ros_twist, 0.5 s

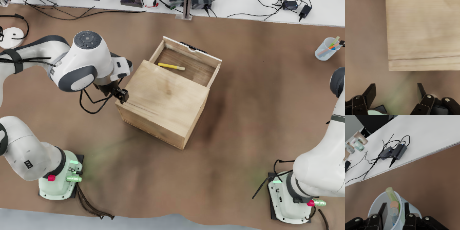R 761 -849 118, 71 43 -55, 10 -84 -53, 32. L 244 262 293, 1 0 -100, -37 -93 0, 70. Camera -174 1 1164, 39 3 -92, 9 -100 1

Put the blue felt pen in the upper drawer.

right_twist: {linear: {x: 0.000, y: 0.002, z: 0.003}, angular: {x: 0.00, y: 0.00, z: 0.00}}
right_gripper: {position: 0.032}
left_twist: {linear: {x: 0.000, y: 0.000, z: 0.000}, angular: {x: 0.00, y: 0.00, z: 0.00}}
left_gripper: {position: 0.070}
